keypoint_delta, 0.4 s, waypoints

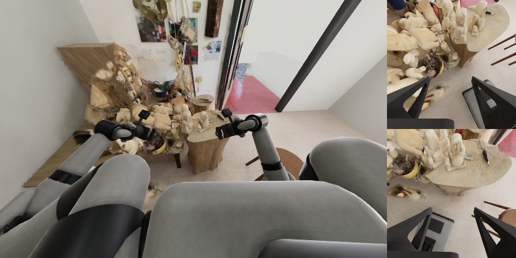R 174 461 426, -21 81 55, 94 0 35, 89. L -246 460 423, 27 74 61, 91 1 -41, 89. Base. Camera 709, 0 72 70, 100 0 0

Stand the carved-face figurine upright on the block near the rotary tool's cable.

R500500500500500500500500500 L500500500 B519493504
